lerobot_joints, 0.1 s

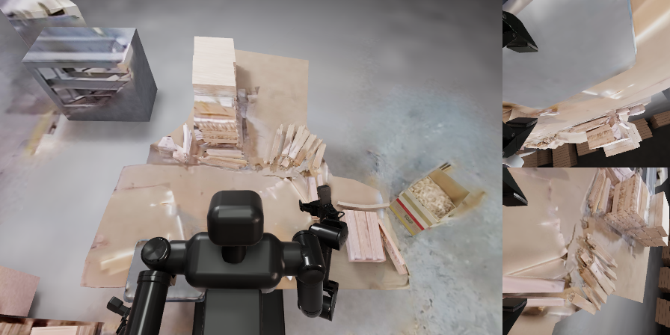R joints 27 -9 -25 -151 11 70 51, 354 -333 230, 77 22 -60, 27 -96 -1, 107. L joints 95 1 27 -119 78 14 -44, -15 342 120, 86 -17 -48, 38 -43 82, 84. Camera -198 -33 1376, 53 -2 -85, 1 -100 2
{"right_j1.pos": 26.7, "right_j2.pos": -9.1, "right_j3.pos": -25.4, "right_j4.pos": -151.5, "right_j5.pos": 11.2, "right_j6.pos": 69.6, "right_j7.pos": 50.7, "right_grip.pos": 100, "left_j1.pos": 95.4, "left_j2.pos": 1.4, "left_j3.pos": 27.1, "left_j4.pos": -119.0, "left_j5.pos": 77.9, "left_j6.pos": 13.7, "left_j7.pos": -43.9, "left_grip.pos": 78}

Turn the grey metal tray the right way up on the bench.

{"right_j1.pos": 26.7, "right_j2.pos": -9.1, "right_j3.pos": -25.4, "right_j4.pos": -151.5, "right_j5.pos": 11.2, "right_j6.pos": 69.6, "right_j7.pos": 50.7, "right_grip.pos": 100, "left_j1.pos": 94.9, "left_j2.pos": 2.1, "left_j3.pos": 23.9, "left_j4.pos": -110.4, "left_j5.pos": 83.1, "left_j6.pos": 12.7, "left_j7.pos": -53.0, "left_grip.pos": 77}
